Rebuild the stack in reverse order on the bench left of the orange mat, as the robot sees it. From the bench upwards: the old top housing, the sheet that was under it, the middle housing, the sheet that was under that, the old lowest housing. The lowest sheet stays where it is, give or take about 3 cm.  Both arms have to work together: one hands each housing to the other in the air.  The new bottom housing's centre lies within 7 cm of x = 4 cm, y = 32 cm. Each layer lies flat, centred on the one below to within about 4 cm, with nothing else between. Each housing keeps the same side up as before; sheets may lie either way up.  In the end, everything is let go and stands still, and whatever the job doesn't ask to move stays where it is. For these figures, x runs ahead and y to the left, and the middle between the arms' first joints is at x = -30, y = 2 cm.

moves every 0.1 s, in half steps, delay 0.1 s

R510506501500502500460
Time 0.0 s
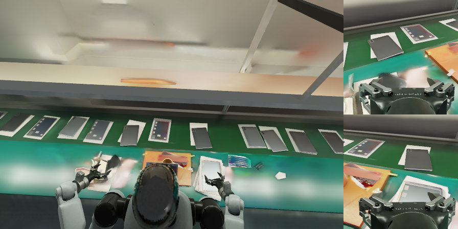C548 R583779355482557580597499523102e568736209 L384775364535559573590502455102e400746233

R518514504500504500460
R545530508498510500460e525498506
R563542511496514498460e533500511
R579558511494518499460
R588564517496520500460
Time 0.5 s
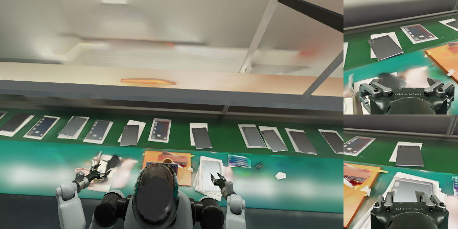C548 R595787357490559580599499513033e572737211 L384775364535559573590502455102e400746233

R592566518496520500475e529522530
R594566516496522498488e535518531
R571568512496516498500
R549568510496510500500
R526552504498506500500
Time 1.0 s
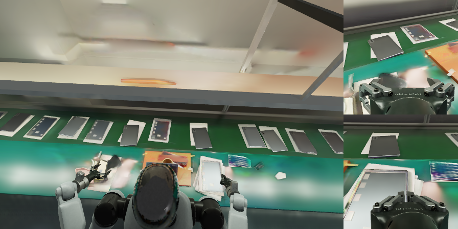C548 R614802360502561579600499498006e576742217 L384775364535559573590502455102e400746233

R510534501
R500516500e512494501
R500506500e514492499
hold
hold
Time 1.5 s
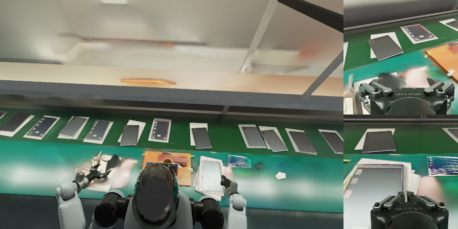C548 R616808360504561579600499496006e577743219 L384775364535559573590502455102e400746233

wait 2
R500516500500502500500
R500532498500506500500
R498532498
R496522500
R500508502e510496501
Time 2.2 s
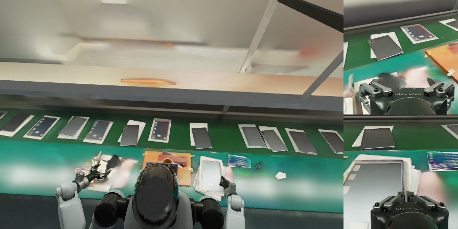C548 R616812360506562579600499494006e576744219 L384775364535559573590502455102e400746233

R500504500e510494499
R500504498498500500493
R500504498498500500493
hold
hold
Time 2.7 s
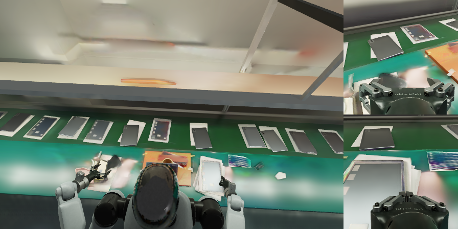C548 R616813361506561579600499494003e577744219 L384775364535559573590502455102e400746233

hold
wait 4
R500490498 L507498509502498500460
R500480500 L512496521504498500460
R499452506 L530490548508494497460
R497426514 L540484569510490497460e508522523
